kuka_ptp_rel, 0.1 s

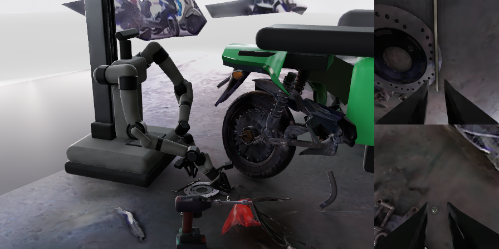R joints -6 8 -15 -74 11 30 2, 573 -135 66, 70 13 -70, 20 -98 2, 31. L joints -37 10 -86 -80 -23 46 -48, 359 -41 56, 7 -3 -100, -92 39 -8, 25. Camera 927 -1647 956, -33 88 -34, 94 35 0

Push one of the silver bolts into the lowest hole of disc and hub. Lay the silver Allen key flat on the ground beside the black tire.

R: PTP_REL {A1 -0.11, A2 0.10, A3 0.14, A4 0.06, A5 -0.02, A6 0.04, A7 -0.19}
R: GRIP(30.7)
L: PTP_REL {A1 -0.11, A2 -0.19, A3 0.06, A4 0.18, A5 -0.32, A6 -0.21, A7 -0.21}
L: GRIP(24.6)
